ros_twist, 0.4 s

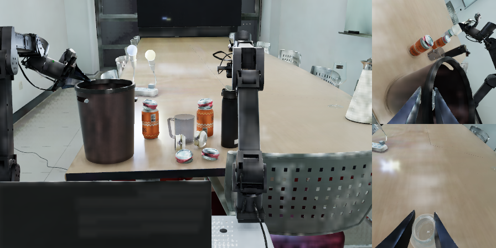R 663 -357 224, 86 -7 -50, -8 -100 0, 27. L 438 189 244, 37 -80 -46, -41 -59 70, 19. Camera -854 -151 488, 96 0 -29, 0 -100 -1

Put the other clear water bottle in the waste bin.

right_twist: {linear: {x: -0.012, y: 0.011, z: 0.027}, angular: {x: 0.00, y: -0.02, z: 0.06}}
right_gripper: {position: 0.016}
left_twist: {linear: {x: 0.000, y: 0.000, z: 0.000}, angular: {x: 0.00, y: 0.00, z: 0.00}}
left_gripper: {position: 0.015}
